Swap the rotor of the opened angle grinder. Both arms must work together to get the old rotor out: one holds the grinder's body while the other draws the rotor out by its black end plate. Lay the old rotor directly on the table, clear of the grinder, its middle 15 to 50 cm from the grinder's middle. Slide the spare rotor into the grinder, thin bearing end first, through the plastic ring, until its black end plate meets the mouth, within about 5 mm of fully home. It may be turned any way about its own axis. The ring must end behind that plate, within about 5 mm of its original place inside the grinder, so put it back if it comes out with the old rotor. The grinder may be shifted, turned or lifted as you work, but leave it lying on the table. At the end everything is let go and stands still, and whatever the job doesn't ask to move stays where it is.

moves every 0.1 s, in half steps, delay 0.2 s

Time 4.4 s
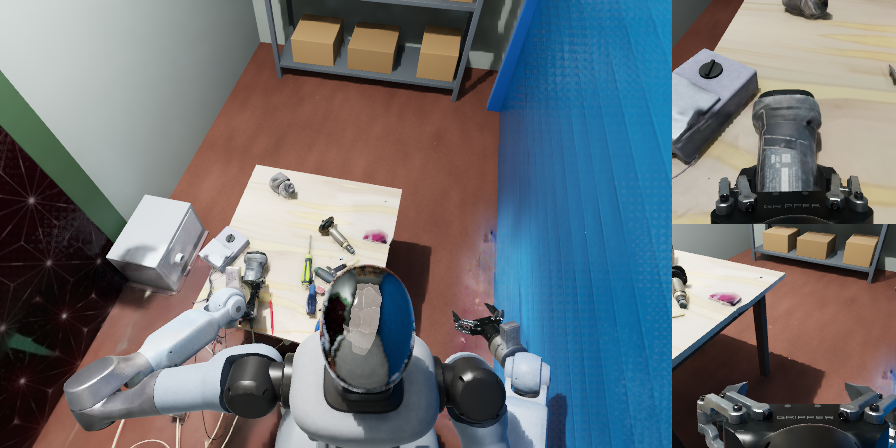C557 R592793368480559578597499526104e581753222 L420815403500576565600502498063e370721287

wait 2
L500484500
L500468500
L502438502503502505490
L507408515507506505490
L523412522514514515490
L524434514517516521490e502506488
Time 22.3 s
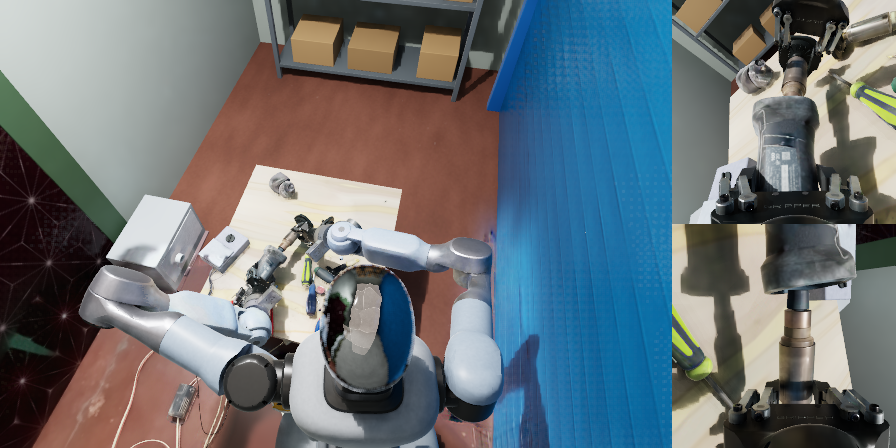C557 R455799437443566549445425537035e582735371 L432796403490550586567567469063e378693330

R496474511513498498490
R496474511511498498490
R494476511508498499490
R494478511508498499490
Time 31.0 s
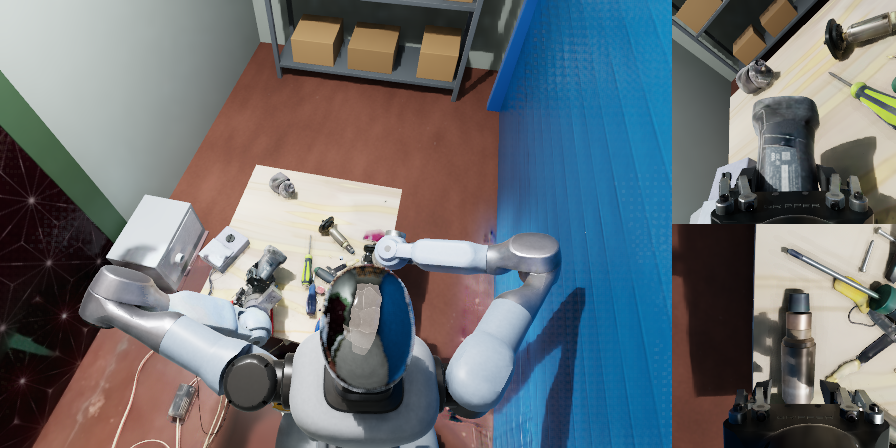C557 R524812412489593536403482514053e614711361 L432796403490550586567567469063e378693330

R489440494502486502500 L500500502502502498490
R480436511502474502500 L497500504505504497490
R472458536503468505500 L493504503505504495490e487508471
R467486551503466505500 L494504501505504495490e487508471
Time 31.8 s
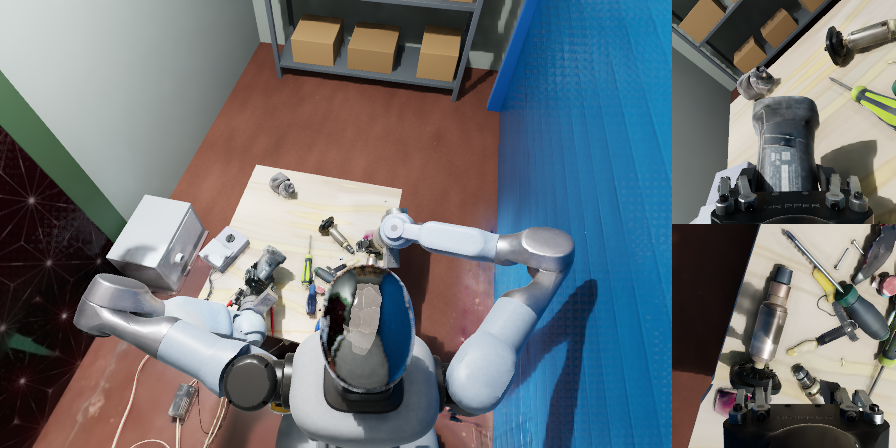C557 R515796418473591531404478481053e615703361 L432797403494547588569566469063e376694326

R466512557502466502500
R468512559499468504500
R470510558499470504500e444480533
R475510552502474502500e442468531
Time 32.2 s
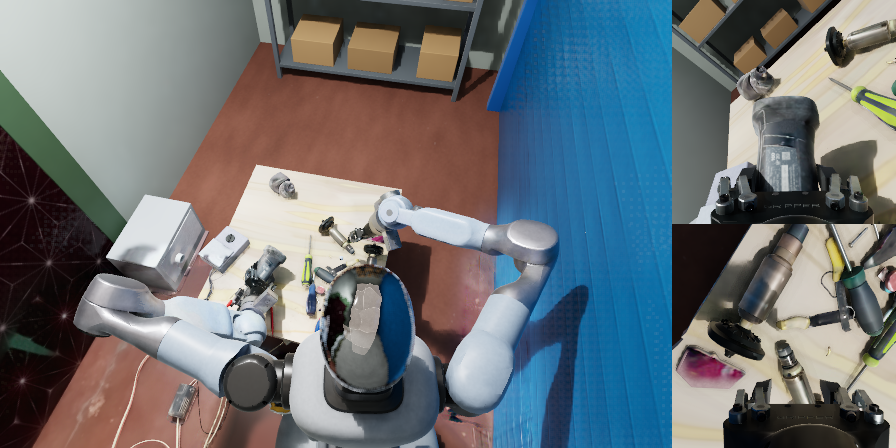C557 R507798429463590524413476456053e608704365 L432797403494547588569566469063e376695326

R488506545502480498500
R492506535502484500500
R491506529502486500500
R490510521500488500500e455468517
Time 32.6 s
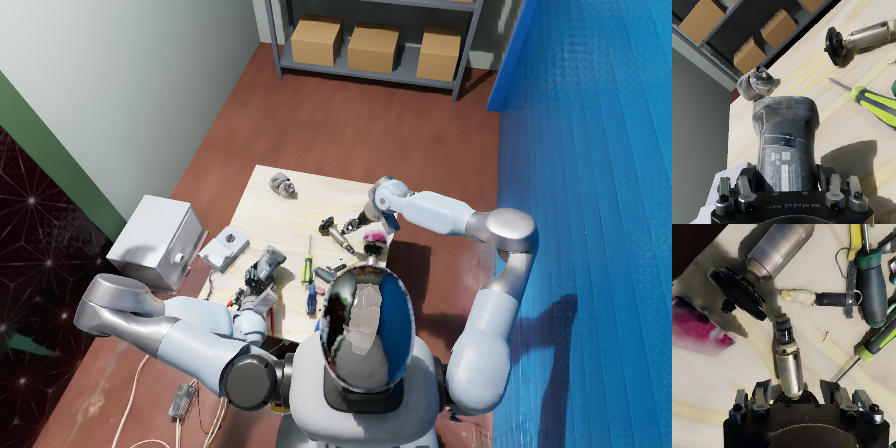C557 R501798438457589517424474440053e598700371 L432797403494547588569566469063e376695326

R491508517498490500500e453456516
R503504521500492498500
R503502519
R498506510500496500500e470476507
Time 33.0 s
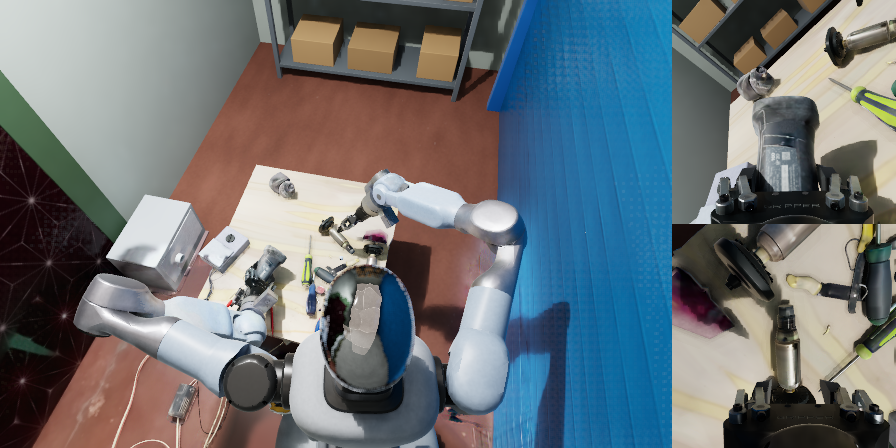C557 R498799442454588512430473434053e590696374 L432797403494547588569566469063e376695326

R493506505500494500500e464470508
R502504513502494498500
R500502514502494500500
R501504508e481490505
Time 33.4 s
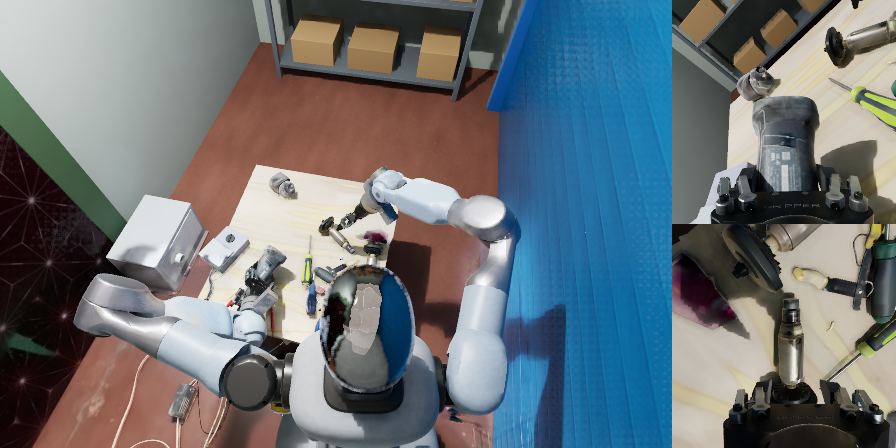C557 R497800444453588511433473431053e585693375 L432797403494547588569566469063e376695326

R500506500e486490502
R504502501
hold
hold
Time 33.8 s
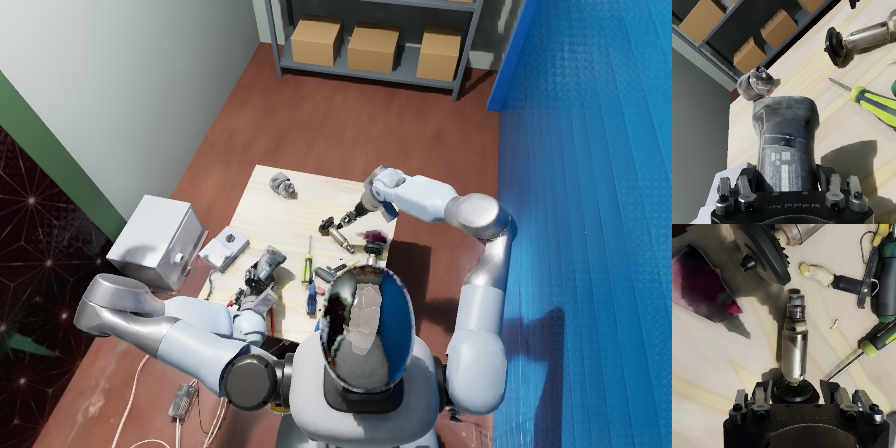C557 R497800445453588511434473430053e582692376 L432797403494547588569566469063e376695326

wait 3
R494510501497500495500
R487520502493500493500
R477538502495500495500
R481550505e460522509
R484550501e464520508
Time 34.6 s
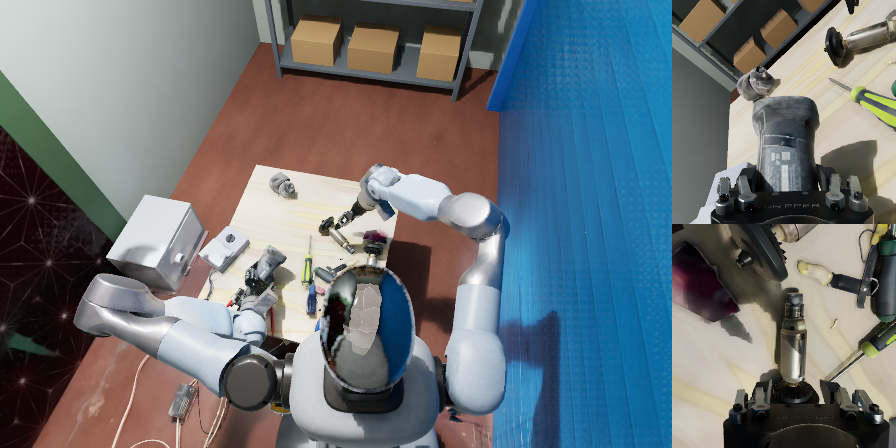C557 R495802445456589508434474430053e578693377 L432797403494547588569566469063e376695326

R492530501
R494524501
R491524503
R490526498
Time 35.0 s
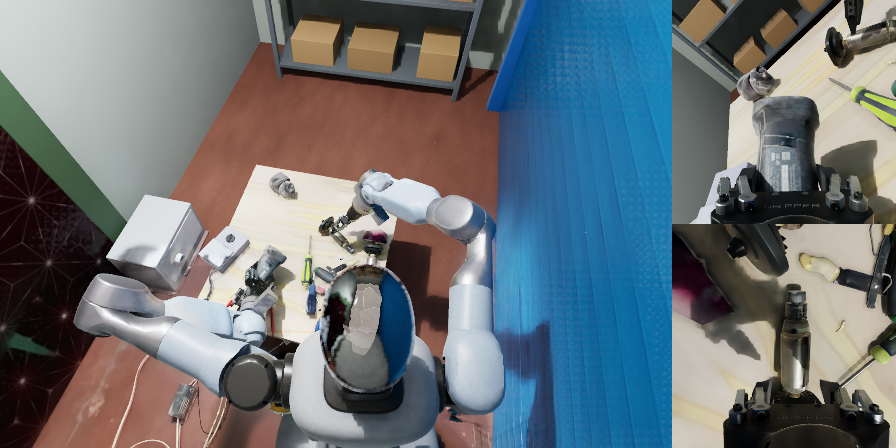C557 R492809446456590508433474430053e572696378 L432797403494547588569566469063e376695326

R492522499
R494518501
R498512500
R498512500
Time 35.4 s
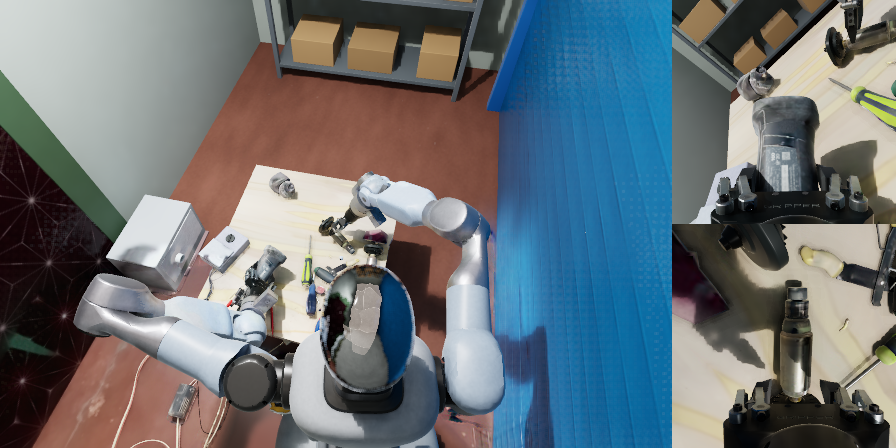C557 R490813446456589508433473431053e570699379 L432797403494547588569566469063e376695326

R498514500
R496516497
R496516499
R496510499
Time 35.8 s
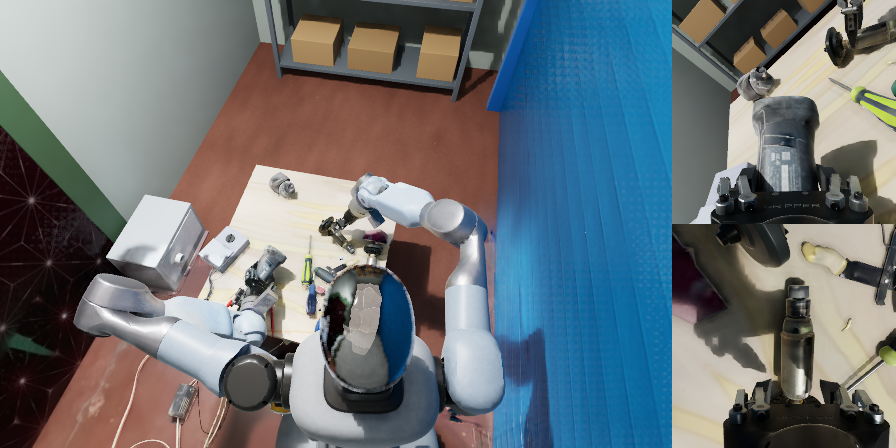C557 R489815446456589508433474431053e569701379 L432797403494547588569566469063e376695326

R500508498500500500460
R502504498500500500460
R502504498500500500460
R502506498500500500467
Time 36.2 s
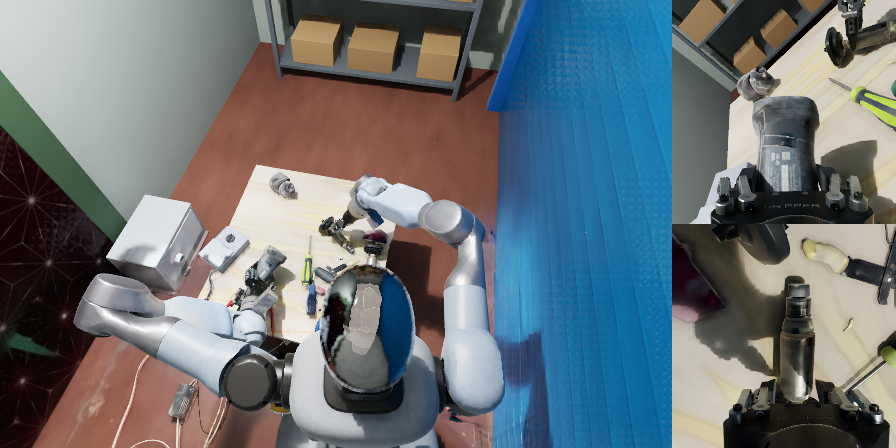C557 R489816447456589508433473430039e568702379 L432797403494547588569566469063e376695326

R503506496500500500467
R502504498500500500467
R502504498
R502504498
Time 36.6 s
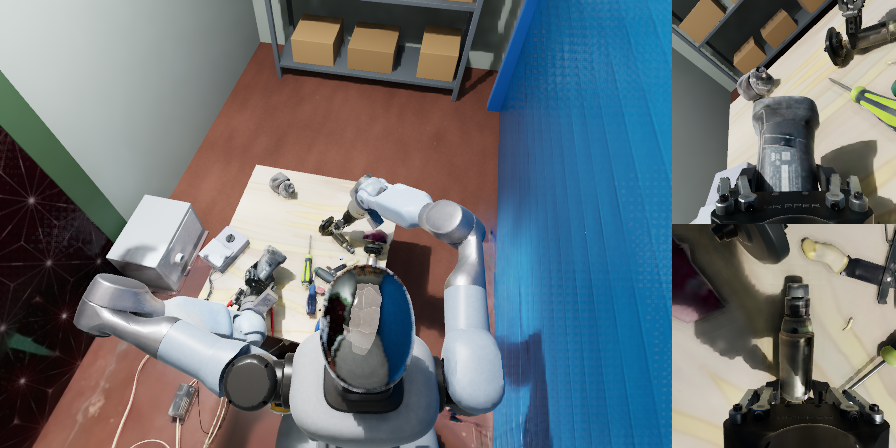C557 R488816447455589508433473430035e568702379 L432797403494547588569566469063e376695326

R502504498
R502504498
R502504498
R502504498
R502504498
R502504498
R502504498
R502504498
R502504498
R502504498
R502504498
R500488498500502500490
R496472497500504502490
R490446498499506506490
R479418505500508510490
R472404509500510514490
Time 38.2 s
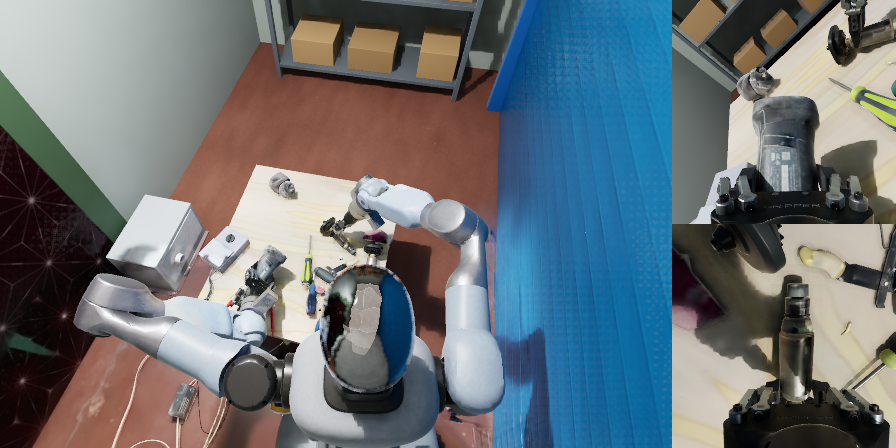C557 R490815445456590508432473432035e570700379 L432797403494547588569566469063e376695326

R471406505499512516490
R469426501500518522490
R464438498500524526490
R463460490497524528490e540492491
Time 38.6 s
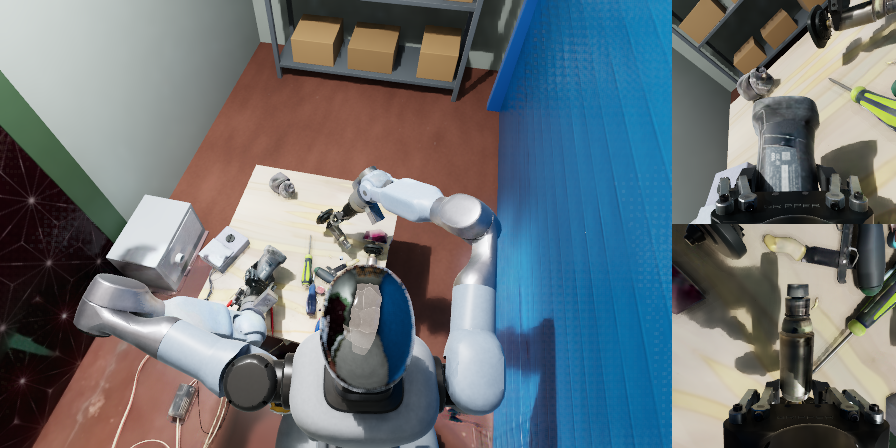C557 R486800446450586512428466439035e576694377 L432797403494547588569566469063e376695326

R459468489497522528490e534500492
R467474490498524526490
R467474492497526528490
R464474488497524528490
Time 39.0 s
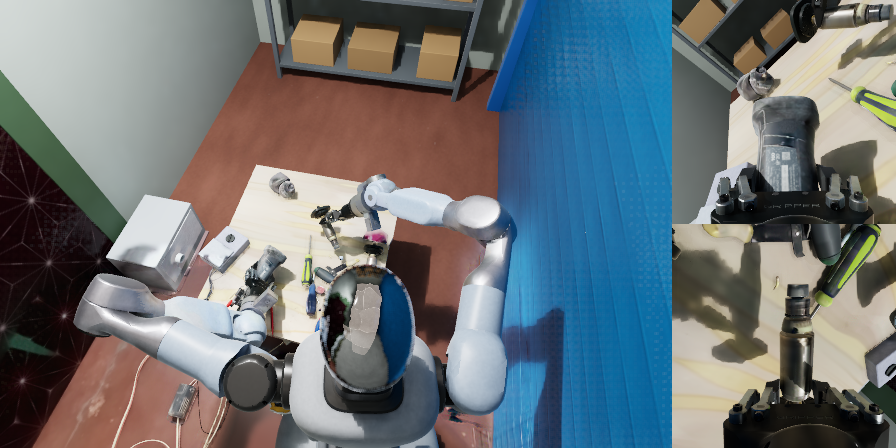C557 R481795445438576521426453453035e584694375 L432797403494547588569566469063e376695326

R464476488497524528490
R463474490497524528490
R464474488497524528490
R463472490497524528490
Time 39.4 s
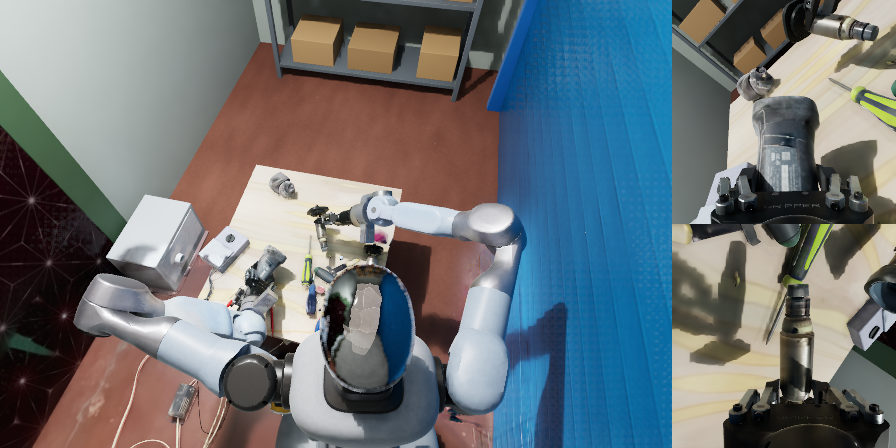C557 R476793443431565532428439468035e591699374 L432797403494547588569566469063e376695326

R465474490497524528490
R465474492497524528490
R465476492497524528490
R464478496499526528490
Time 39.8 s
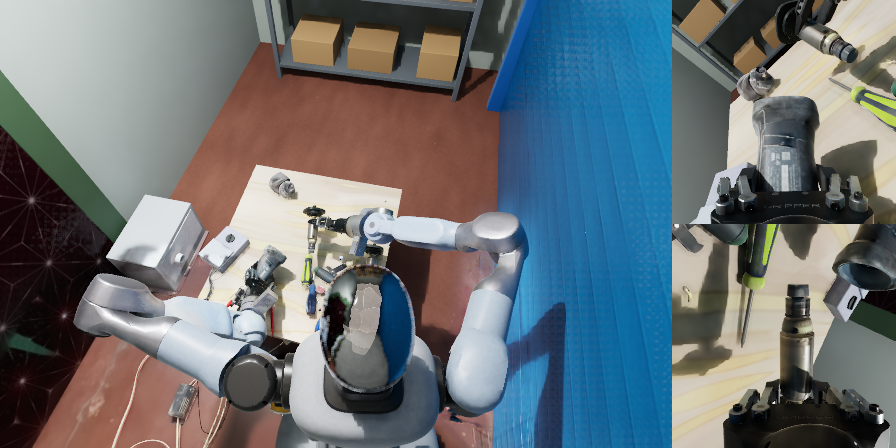C557 R470791441427553544435426482035e595707372 L432797403494547588569566469063e376695326

R464480498499526528490
R462486498498522526490
R462486500498518524490
R471484505501514518490e487552494
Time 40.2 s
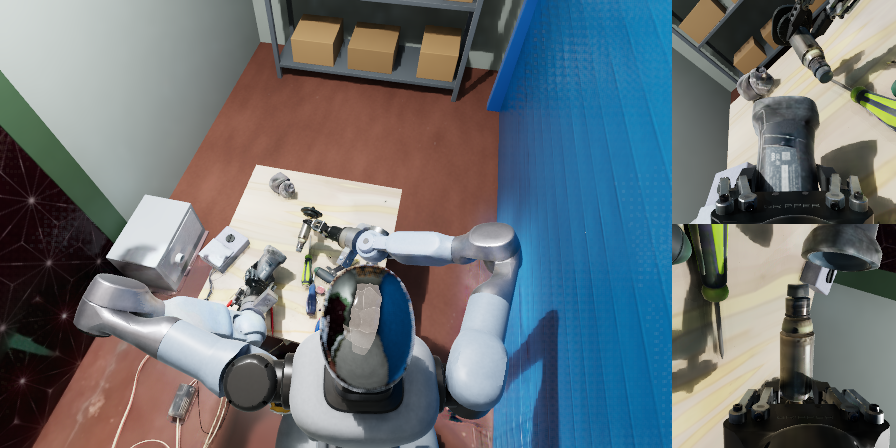C557 R465791441429541557447415495035e595717372 L432797403494547588569566469063e376695326

R476484508502512514490e489546492
R482484511502512514490
R480484509502510514490
R483484507500510512490
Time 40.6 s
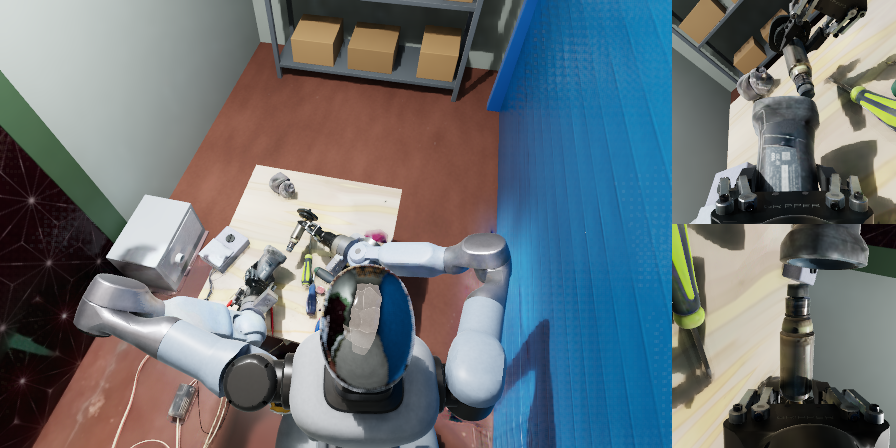C557 R461792440431534564456410501035e592727370 L432797403494547588569566469063e376695326

R486482508501508508490
R485480507503506509490
R484480509502506511490e491534490
R486482508503504509490e495528491
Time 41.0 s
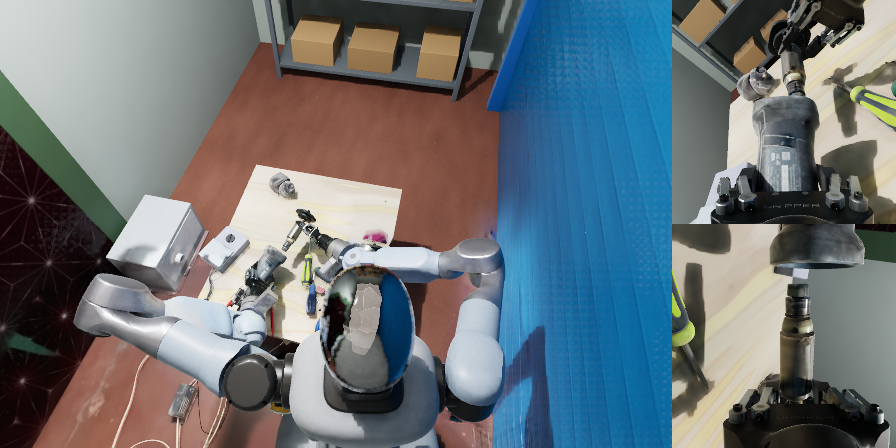C557 R459792441434531568461408505035e590732370 L432797403494547588569566469063e376695326

R493482507501502506490
R494478509
R494478509
R495480507
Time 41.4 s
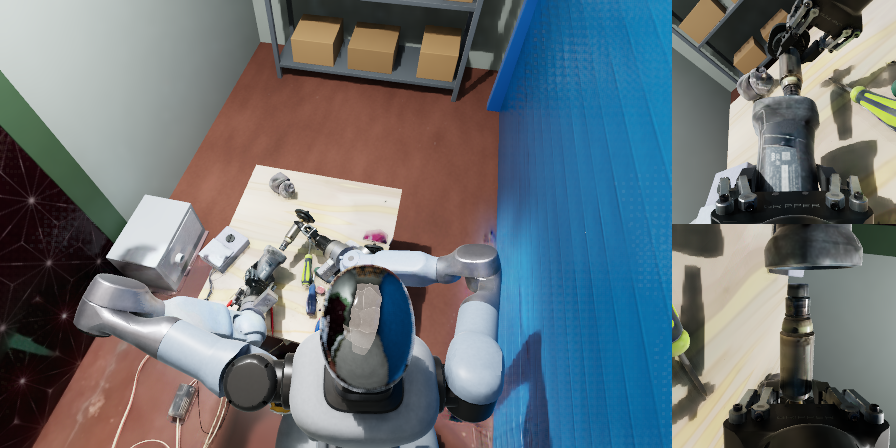C557 R458793441434530569464407506035e589737368 L432797403494547588569566469063e376695326

R495480507
R495484505
R497488504
R498492502
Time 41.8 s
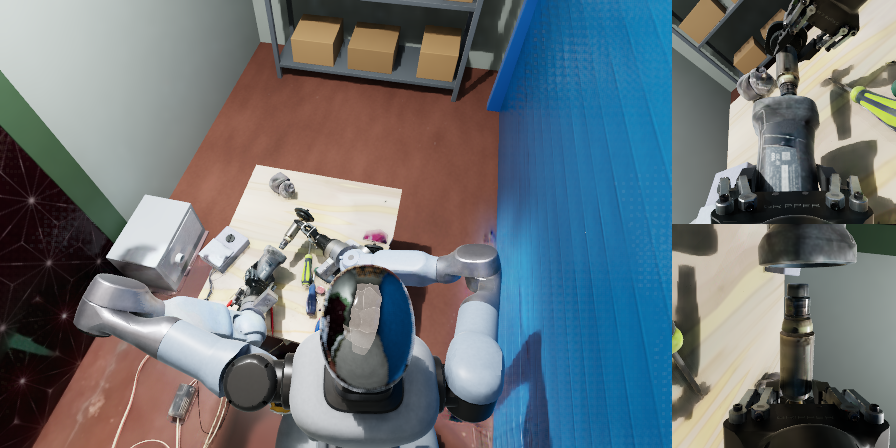C557 R457791441434529569465406506035e589737368 L432797403494547588569566469063e376695326

R500496502
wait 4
R495500493502502498490
R492500488
R482506473
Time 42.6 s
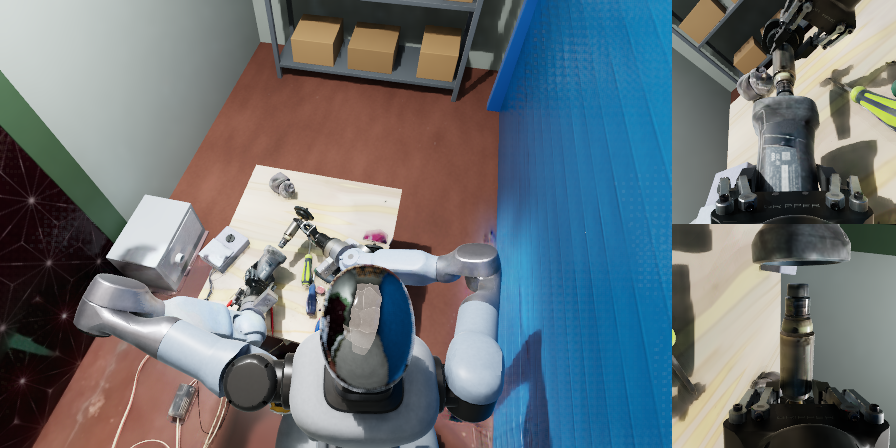C557 R457790442434528570466406505035e589736369 L432797403494547588569566469063e376695326

R482510464
R475516455500496498490e494534487
R470516448502494498490e494540485
R472516453500492498490
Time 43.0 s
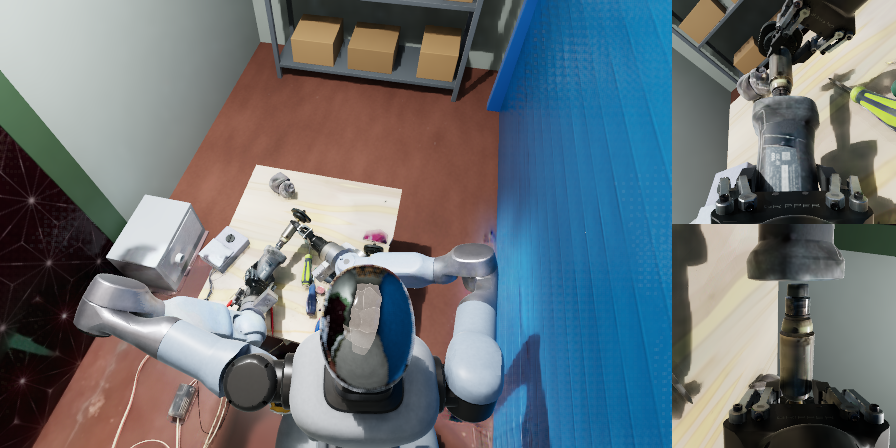C557 R454790438435527571465406504035e587737369 L432797403494547588569566469063e376695326

R471510454502490498490
R476510461502490498490e498524489
R479510466500492498490e499530484
R488512476
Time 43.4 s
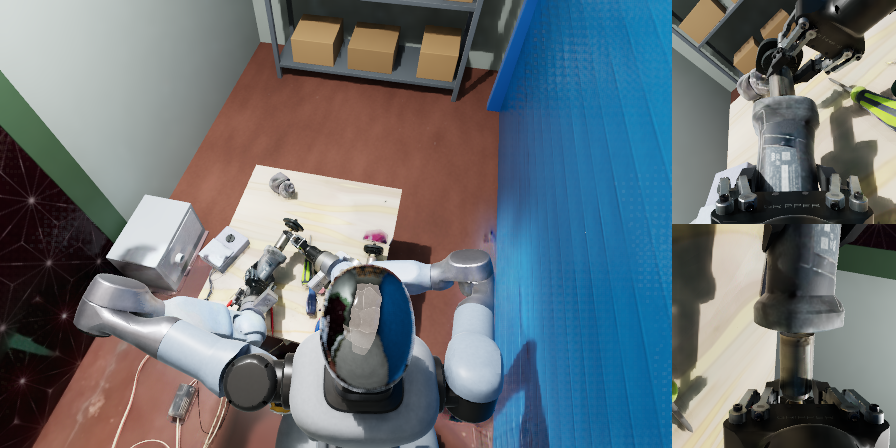C557 R448791429431526567464407500035e585742367 L432797403494547588569566469063e376695326

R491506482
R489504482
R487506480e495534481
R491510480498504502490e497548473
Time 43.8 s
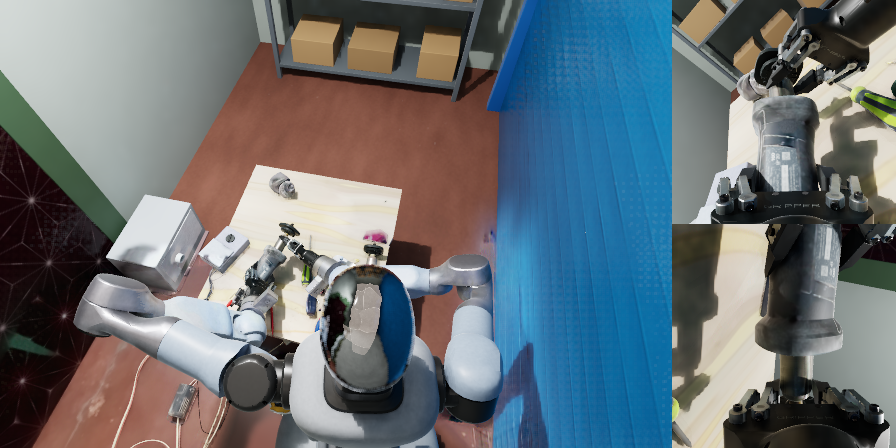C557 R446792425430527566464407499035e585746365 L432797403494547588569566469063e376695326

R495512481493508505490
R495510483491506503490
R494510485489506506490
R498510487484508509490e499552461
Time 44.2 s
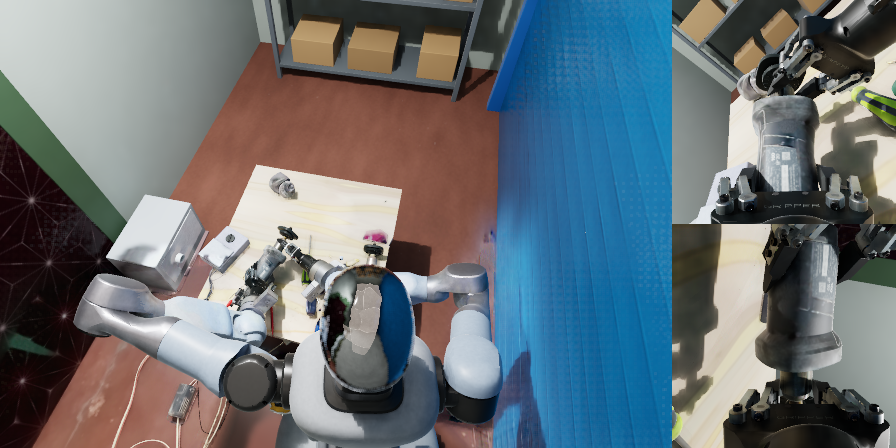C557 R444793423431527568465406502035e584752362 L432797403494547588569566469063e376695326

R498514486484506509490e500560453
R498510489489504506490
R499506494
R499504496e499510492
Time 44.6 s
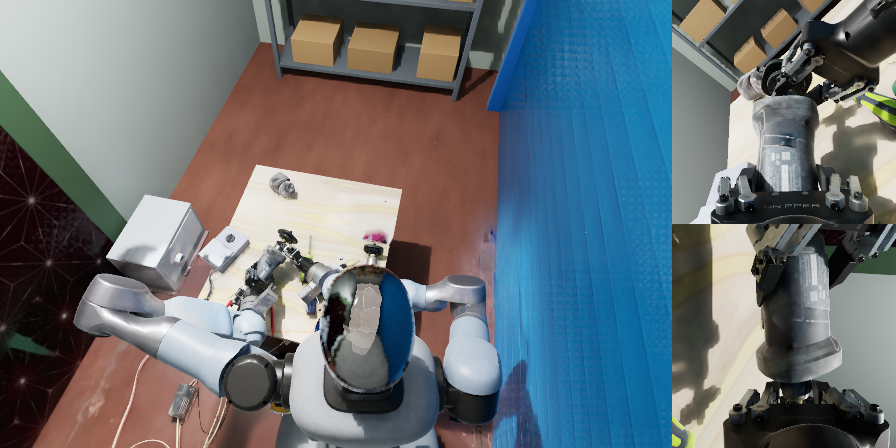C557 R444795421433530568470405512035e583759357 L432797403494547588569566469063e376695326

R499504494e499510492
R499504494
R499504494
R499504494
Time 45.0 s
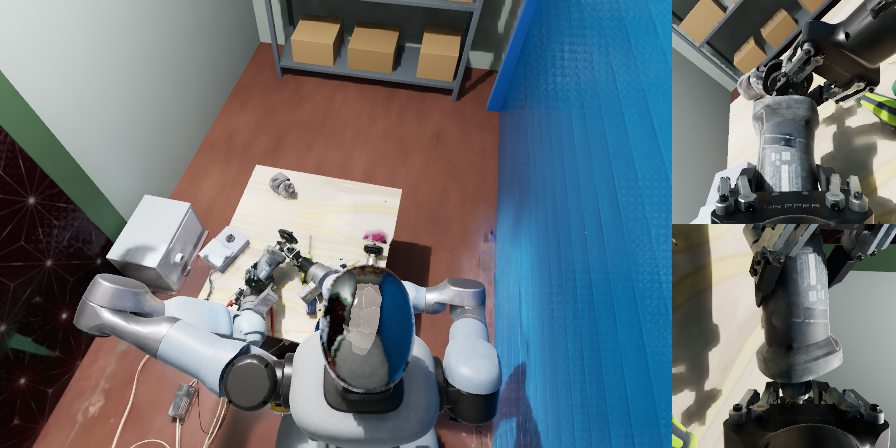C557 R444795421433530568471405513035e583761355 L432797403494547588569566469063e376695326

R499504496
R498504498
hold
hold
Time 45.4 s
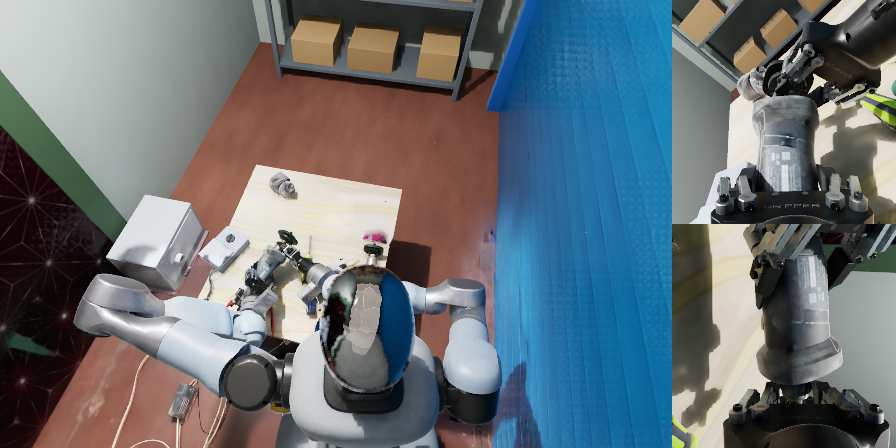C557 R444795420433530568471405513035e583761355 L432797403494547588569566469063e376695326

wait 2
R502502500498500500518
R502502500498500500517
R502502500500500500516
R502504500500500500505 L500496502
R502504500 L500496502
R502506500 L499496504
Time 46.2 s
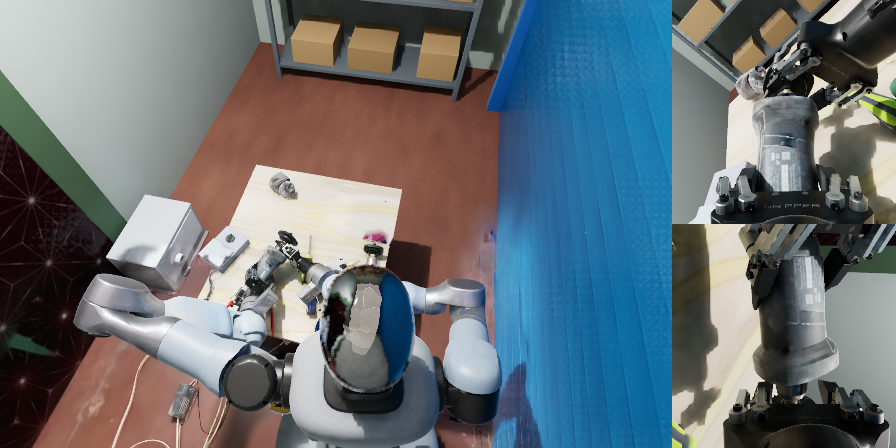C557 R443794420433530568471405513050e583761355 L432797403494548588569566469063e376695326

R502504500 L497498504
R502504500 L497498504
R516498491496496497500
R527492482494492497500
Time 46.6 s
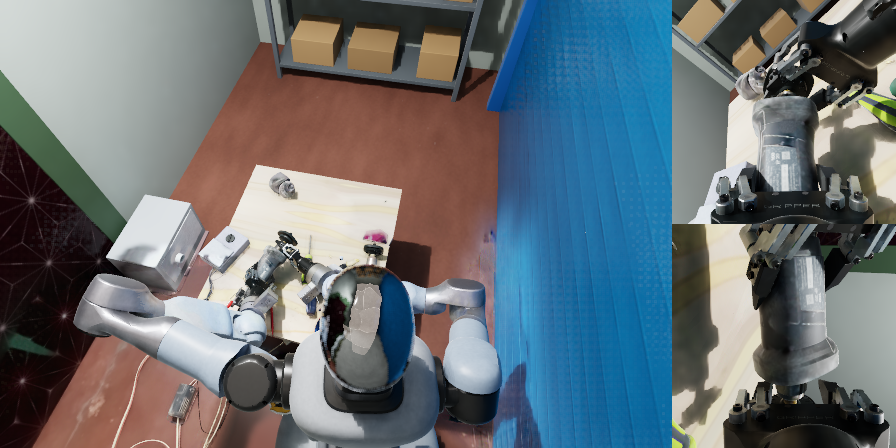C557 R443795420433530568471405513051e584761355 L432797403494548588569566469063e376695326

R544474479493486495500e563482488
R553466473491482494500e576474485
R545466483494488497500
R535472506491482494500
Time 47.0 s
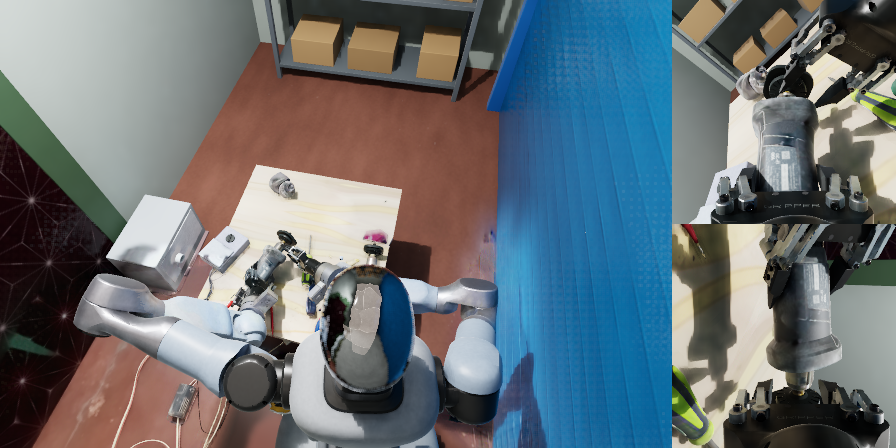C557 R450794416429537560466407516051e592758354 L432797403494547588569566469063e376695326

R534472526485474491500
R547466567486476487500
R538472573486474487500
R521486577486476489500
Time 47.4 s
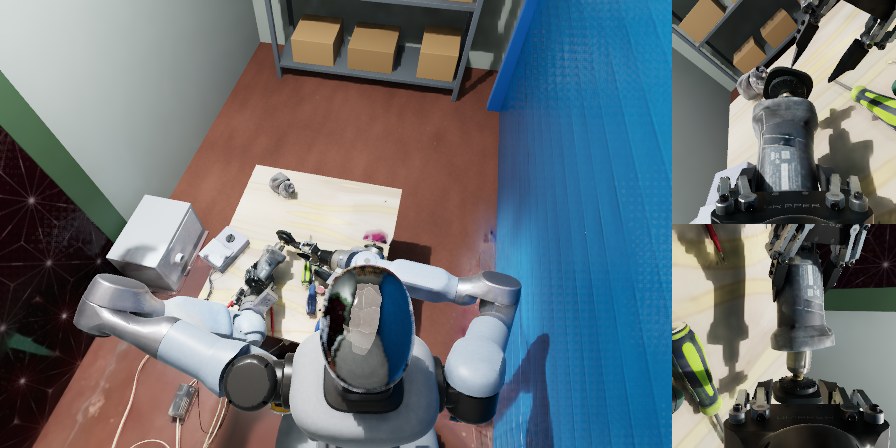C557 R458790416423546544458411520051e601749355 L432797403494547588569566469063e376695326

R509500579486478489500
R497502550493488493500
R491506541499496496500
R478516521496494497500
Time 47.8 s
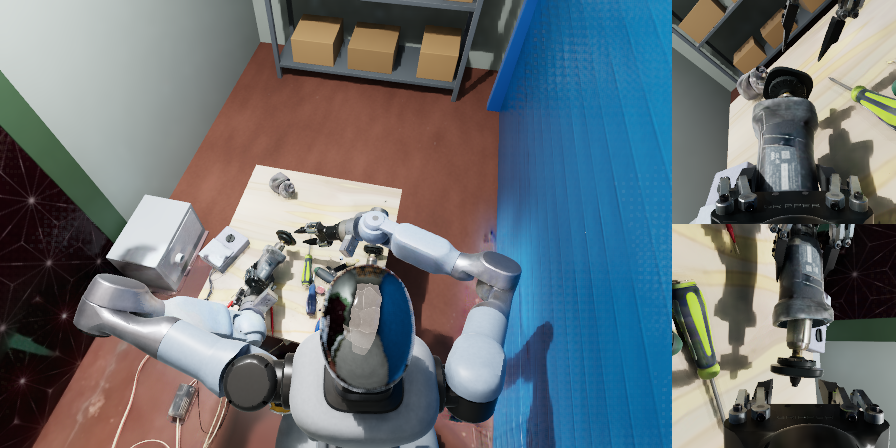C557 R461789427420556523448417520051e597740363 L432797403494547588569566469063e376695326

R474516520496494497500
R484512522497496495500
R487508516
R492502511
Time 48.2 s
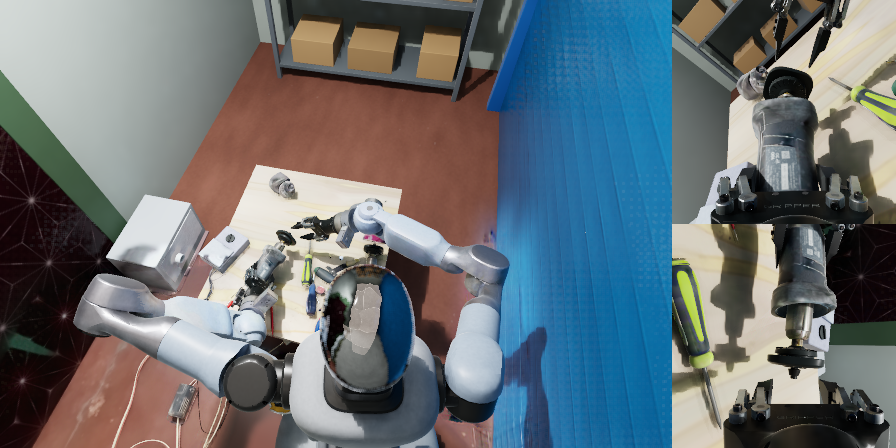C557 R457792431421558518445419520051e591739367 L432797403494547588569566469063e376695326

R493504507500498500500
R489504506
R488504508498498500500
R490502509
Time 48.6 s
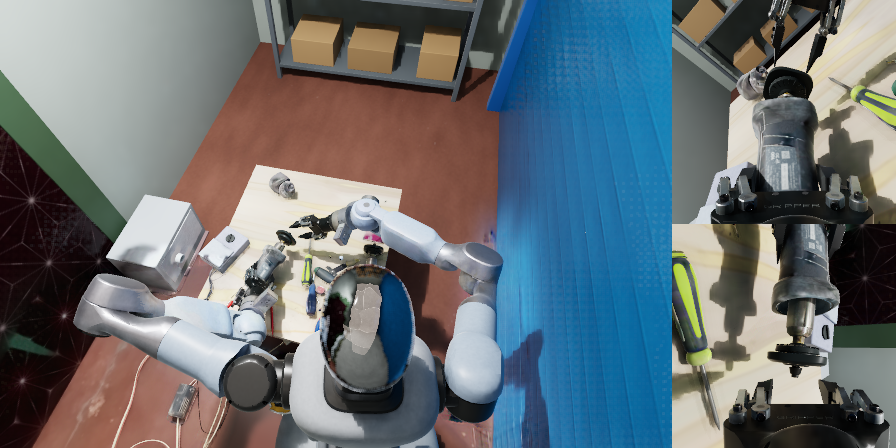C557 R455793433421559517444420520051e587739368 L432797403494547588569566469063e376695326

R490502510500498498500
R491502507
R495500505
R499498504
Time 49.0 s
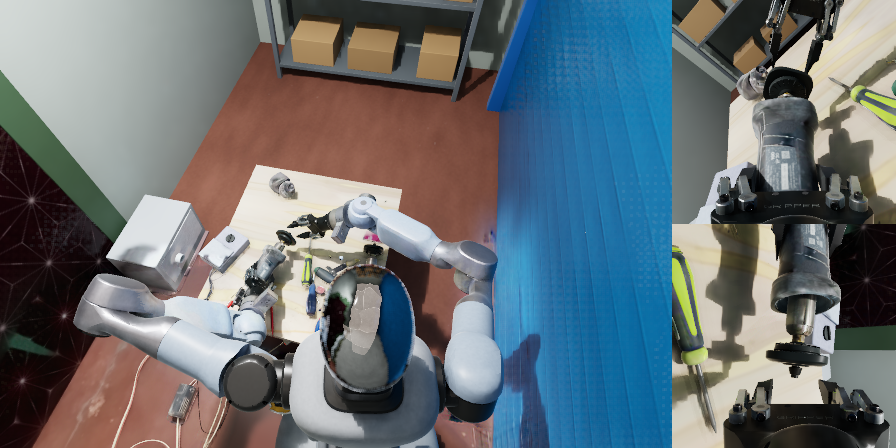C557 R453795434421560515443420521051e584739369 L432797403494547588569566469063e376695326

R499498504
R498496502
R498496502
R498496502
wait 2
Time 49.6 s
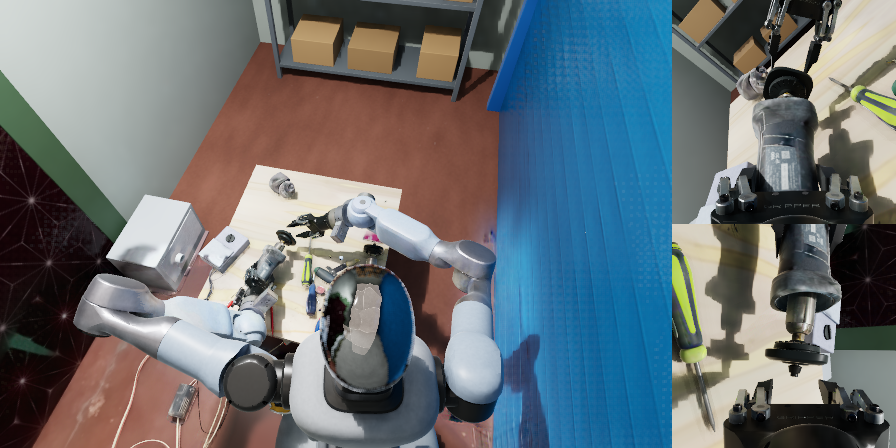C557 R453795435421560515443420520051e583739369 L432797403494547588569566469063e376695326

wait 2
R489506492
R478512484
R473512467
R475508459
R477502456
